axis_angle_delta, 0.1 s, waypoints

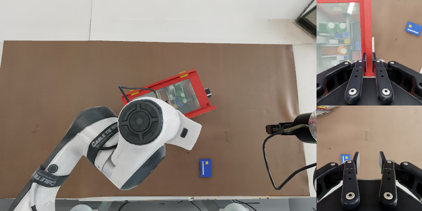R 456 -364 338, -1 1 -100, 6 -100 -1, 37. L 479 -46 298, 4 -25 -97, -95 -32 4, 13. Camera 451 20 890, 14 -2 -99, 0 -100 2

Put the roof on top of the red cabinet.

right position: 0.0 0.0 0.1; rotation: 0.52 0.51 -0.69 0.5; gripper: 3.6
left position: 0.1 0.1 -2.0; rotation: 0.27 -0.87 0.42 2.5; gripper: 0.0
